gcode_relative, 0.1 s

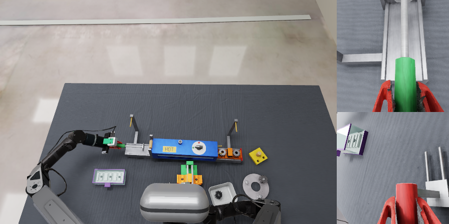R 231 7 75, 47 70 -54, 22 -68 -70, 18. L 482 291 121, 6 -71 -70, -98 8 -16, 18. Camera 62 -3 1261, 48 2 -88, -1 -100 -2

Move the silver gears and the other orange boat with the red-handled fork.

T1 G91 G1 X0.3 Y0.7 Z3.7 A0.2 B-0.1 C0.1 S0.0
T2 G91 G1 X0.0 Y0.0 Z0.0 A0.0 B0.0 C0.0 S0.0
